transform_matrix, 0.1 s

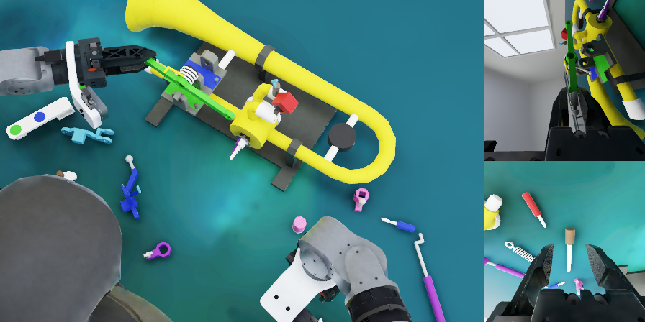R 189 -203 56, -7 1 -100, 37 93 -2, 47. L 365 124 178, 57 -81 -13, 1 17 -98, 15. Camera 6 -175 949, 33 14 -93, 40 -92 0
right matrix: -0.927 0.367 -0.069 0.189 0.368 0.930 0.007 -0.203 0.067 -0.019 -0.998 0.056; gripper: 0.047
left matrix: -0.822 0.014 0.569 0.365 -0.559 0.172 -0.811 0.124 -0.109 -0.985 -0.134 0.178; gripper: 0.015

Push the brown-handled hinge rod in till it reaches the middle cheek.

right matrix: -0.926 0.372 -0.066 0.190 0.372 0.928 0.003 -0.204 0.062 -0.022 -0.998 0.054
left matrix: -0.823 0.013 0.568 0.365 -0.558 0.172 -0.812 0.124 -0.108 -0.985 -0.134 0.178; gripper: 0.000
